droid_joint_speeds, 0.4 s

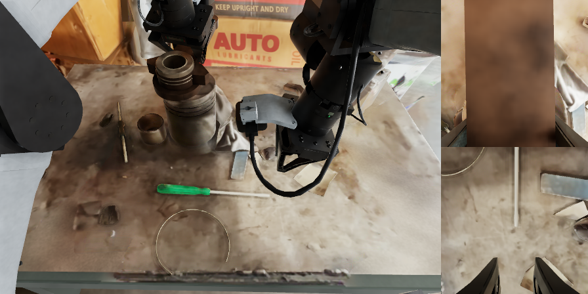R joints 9 85 67 -69 -13 -76, 251 -151 129, 1 22 -98, 100 -7 -1, 28. L joints -27 135 147 -83 -2 -6, 459 5 193, 31 -11 -94, -34 -94 0, 53. Camera 1 -37 463, 64 -3 -77, -3 -100 1

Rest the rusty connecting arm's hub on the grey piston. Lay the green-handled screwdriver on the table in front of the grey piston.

[0.00, 0.00, 0.00, 0.00, 0.00, 0.00, 0.72, 0.00, -0.10, -0.42, 0.28, 0.00, 0.00, 0.52]
